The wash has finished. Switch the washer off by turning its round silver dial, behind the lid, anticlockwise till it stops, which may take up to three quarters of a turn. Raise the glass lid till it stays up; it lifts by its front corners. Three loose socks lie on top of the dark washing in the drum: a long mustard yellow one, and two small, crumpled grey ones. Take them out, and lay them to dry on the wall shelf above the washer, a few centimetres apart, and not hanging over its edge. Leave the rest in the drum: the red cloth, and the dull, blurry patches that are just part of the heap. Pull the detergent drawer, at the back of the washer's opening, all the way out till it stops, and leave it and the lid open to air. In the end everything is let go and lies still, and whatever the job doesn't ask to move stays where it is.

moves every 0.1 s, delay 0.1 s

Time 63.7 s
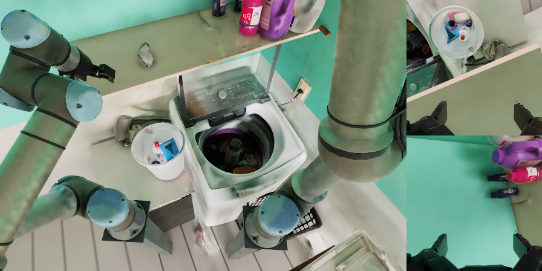C558 R534522417480554582504584446088 L411642394502588547400500506088

R486560533486501493500
R496520511495501498500
R497516509497500498500
hold
hold
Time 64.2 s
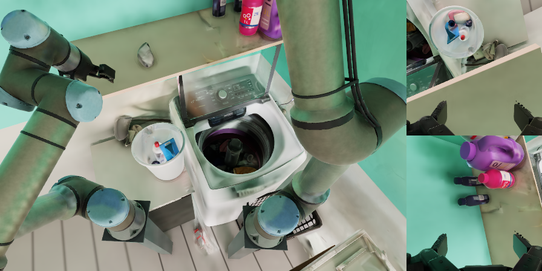C558 R528546431486570570511572431088 L411642394502588547400500506088

hold
hold
R503503499499500501500
R512512497496501502500
R525525493492501504500
R538538487488502506500
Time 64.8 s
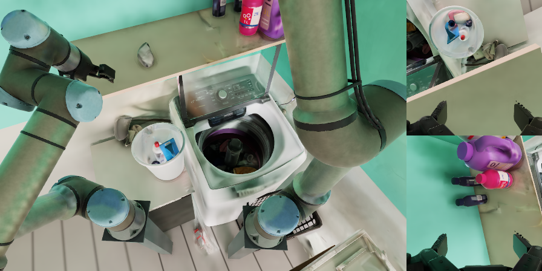C558 R530548430485572568509570429088 L411642394502588547400500506088

R548548480486502509500
R553556471484503512500
R555560463484504515500
R553561454484505519500
R549560449486506522500
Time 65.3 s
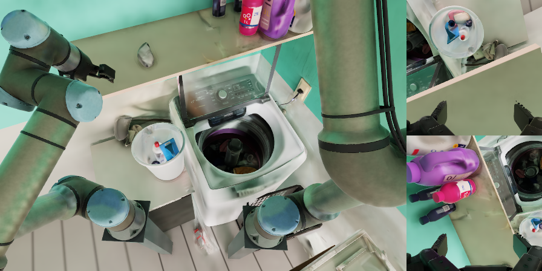C558 R552572418474582551495552415088 L411642394502588547400500506088

R542557446488507524500
R535552446491508524500
R528544449494508523500
R521537454496508522500
R515528462498507519500
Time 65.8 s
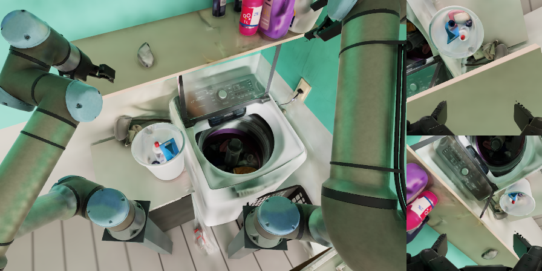C558 R569596394450575544469532410088 L411642394502588547400500506088

R510521472500506515500
R506512483501503509500
R502506493500501504500
R500502498
hold
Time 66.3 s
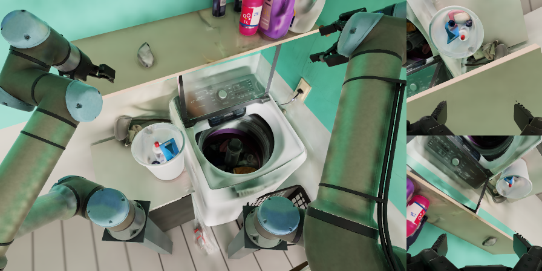C558 R572602384440565547458525413088 L411642394502588547400500506088

hold
hold
R501505505
R505520518499499497500
R509542537498497494500
R512567554496494490500
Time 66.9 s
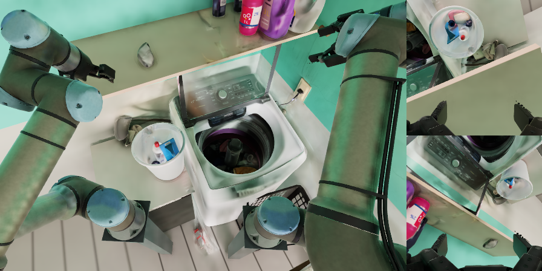C558 R573607387441566546459525412088 L411642394502588547400500506088

R512589567495492488500
R510610573494490485500
R506630573494488483500
R500645567493486482500
R498597540495491488500
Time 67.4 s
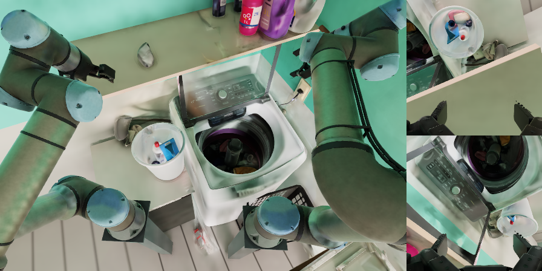C558 R578652418452582532478524405088 L411642394502588547400500506088

R495602532495490488500
R492618527495487485500
R492606523495488487500
R491602513496488487500
R491611504496487485500
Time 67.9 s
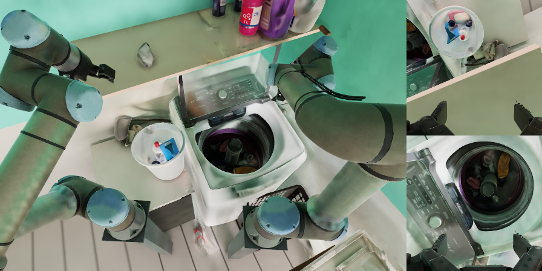C558 R576701432466592517500518402088 L411642394502588547400500506088

R487648497494482480500
R490633485494483481500
R493616478495483483500
R496596474496485485500
R499575474497487488500
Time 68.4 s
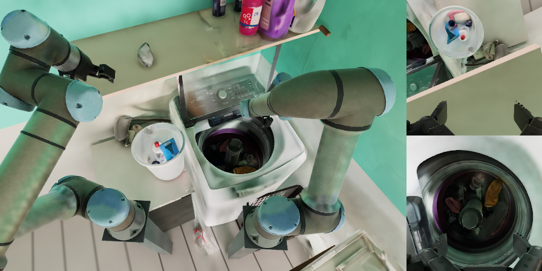C558 R572752429487599505525508404088 L411642394502588547400500506088

R500554478497491491500
R501532485498494494500
R500514493499497497500
R500504497
hold
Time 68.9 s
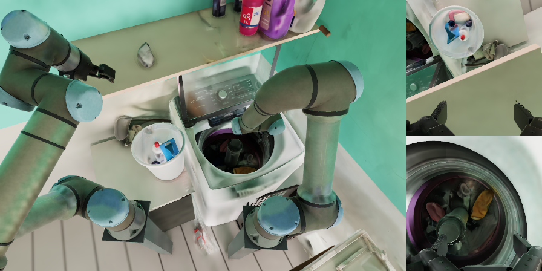C558 R571775421500600500539500408088 L411642394502588547400500506088

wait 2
R500501500500501500500
R500503500500504501500
R500505501499509501500
R500508503499514501500
R500509504499518501500
R500512504499522501500
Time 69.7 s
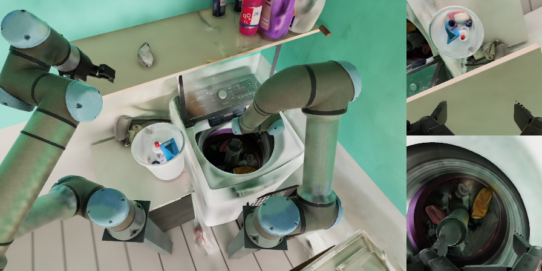C558 R571777421499600499528499404088 L411642394502588547400500506088

R500513505498525501500
R501516506498528501500
R501517506498530502500
R501518505498531502500
R501518505497532501500
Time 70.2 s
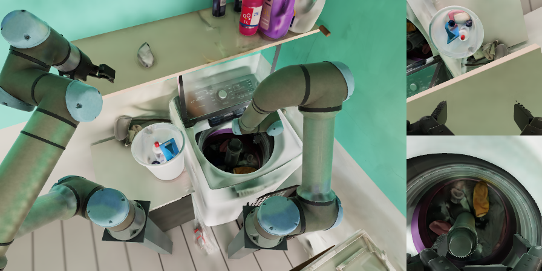C558 R571784423496600497486497401088 L411642394502588547400500506088

R501519505497533501500
R501520505497533501500
R501520504497532501500
R501518504497531500500
R501517503497529500500
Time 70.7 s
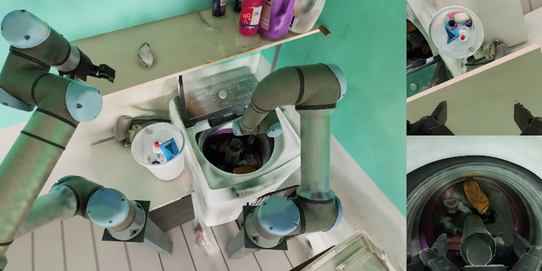C558 R571793425493600495440492420088 L411642394502588547400500506088

R501516503497527500500
R502516503497524501500
R501513503497521501500
R501511502498517500500
R501508501499513500500
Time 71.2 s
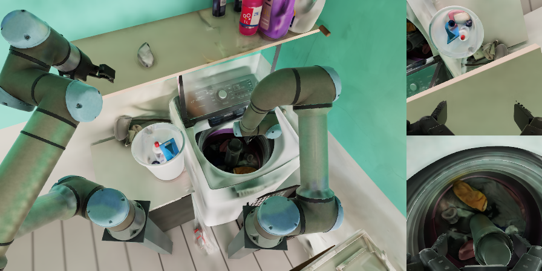C558 R572800426490599493414488450088 L411642394502588547400500506088

R501505501499508500500
R501502501500504500500
hold
hold
hold
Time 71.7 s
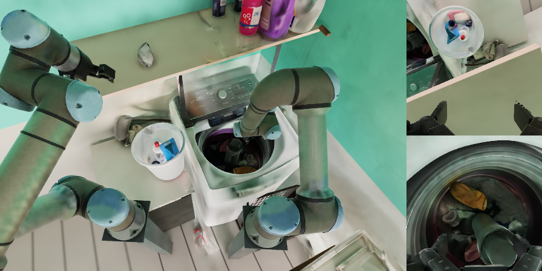C558 R572801426490599494410488458088 L411642394502588547400500506088

hold
R500501500499501500500
R500502501499504500500
R500505502499509500500
R501508501499514500500
R501511502498518500500
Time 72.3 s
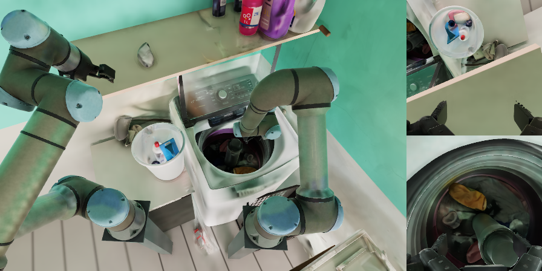C558 R572803426490599493407488465088 L411642394502588547400500506088

R501514502497521500500
R501516502496524500500
R501518501496527500500
R501519501495529500500
R501520501495531500500
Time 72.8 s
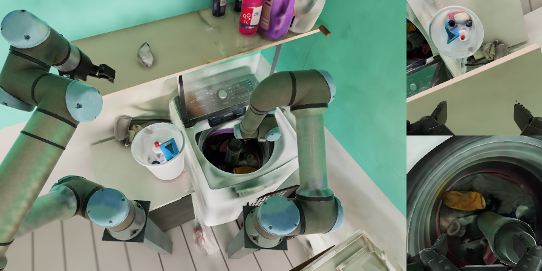C558 R572810427487599492401487501088 L411642394502588547400500506088

R502521501495532499500
R502521500495532499500
R501521500494532499500
R501521500494532500500
R501521499494531499500
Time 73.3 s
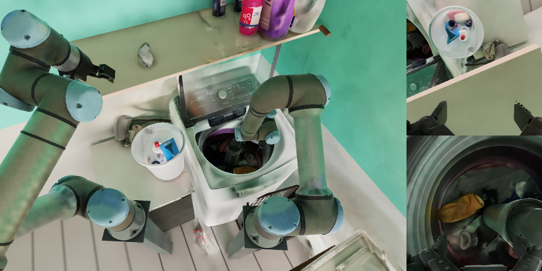C558 R573819427484598490414491549088 L411642394502588547400500506088

R502520499495529499500
R502518499495526499500
R502516499495523499500
R501514499496520499500
R501511499496517499500
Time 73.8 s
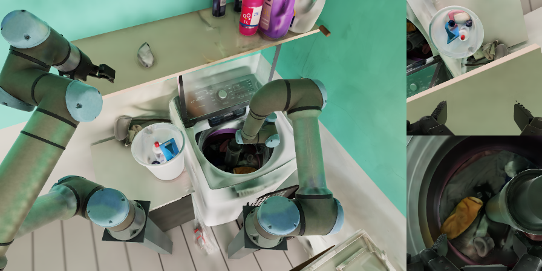C558 R574828426481598489442498581088 L411642394502588547400500506088

R500508499498513500500
R500505500498508500500
R500502500500503500500
hold
hold
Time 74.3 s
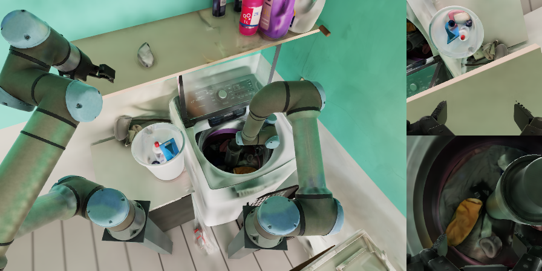C558 R574831426480597489454501589088 L411642394502588547400500506088

hold
hold
R500510501499500500500
R500536502497499501500
R499570501494498502500
R499595496492497503500
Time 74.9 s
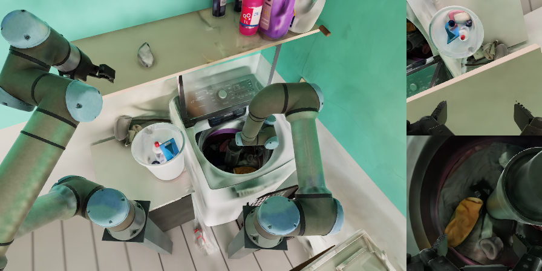C558 R574834426480597488454502589088 L411642394502588547400500506088

R499603488492497503500
R499593481493497503500
R499564483495498502500
R499530491497499501500
R500507498
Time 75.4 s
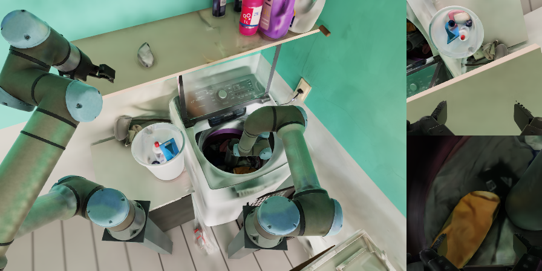C558 R573876421477594476450509586088 L411642394502588547400500506088

hold
hold
hold
R499504499500501500472
R499507498500502500472
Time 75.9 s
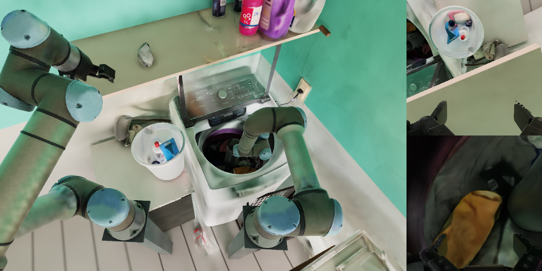C558 R573877420477594476450510586088 L411642394502588547400500506088

R499510497500503499473
R499509498500503499489
R499509498
R499508498499502499500
R499507498
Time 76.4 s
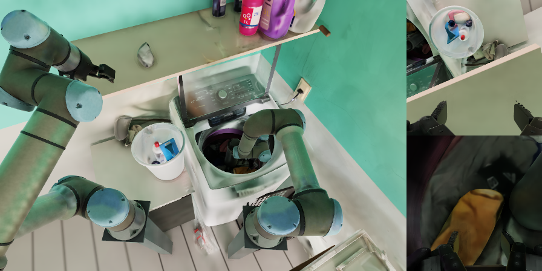C558 R573880419477594476453510588060 L411642394502588547400500506088

R499506498
R499506498500501499500
R499505498
R499505499
R500504499500501500500
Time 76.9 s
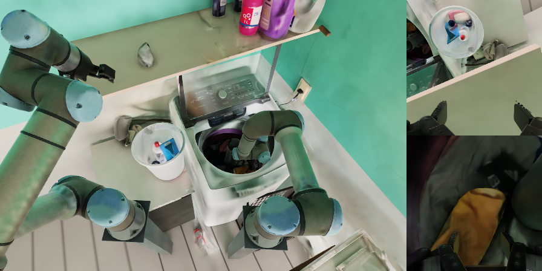C558 R573883419477594476455512589060 L411642394502588547400500506088

R500504499
R500504498
R500500500
R500500500
R499499499
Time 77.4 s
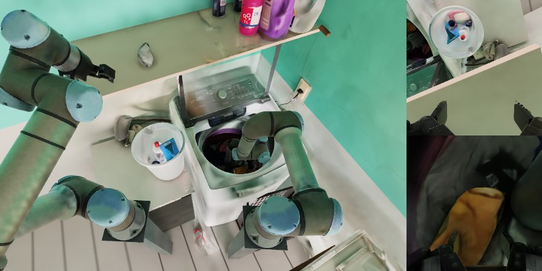C558 R572884419477594477456511589060 L411642394502588547400500506088

R499499501
R498499501
R498499501
R498500501
R499501501
R499502501
R500503500
R500504498
R500504498
R500504498
